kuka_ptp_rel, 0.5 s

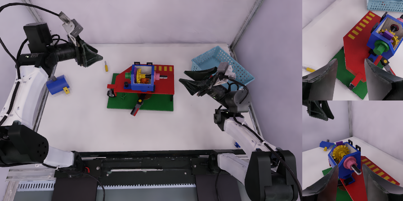R joints 1 65 25 67 -52 23, 294 -158 305, 52 80 29, 84 -54 -1, 39. L joints 3 88 84 -26 56 21, 400 192 321, 52 -81 -27, -83 -56 8, 42. Camera -89 -10 837, 47 -2 -88, -2 -100 1

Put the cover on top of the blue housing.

L: PTP_REL {A1 3.00, A2 1.17, A3 -4.84, A4 7.12, A5 -9.75, A6 -4.57}
L: GRIP(42.3)
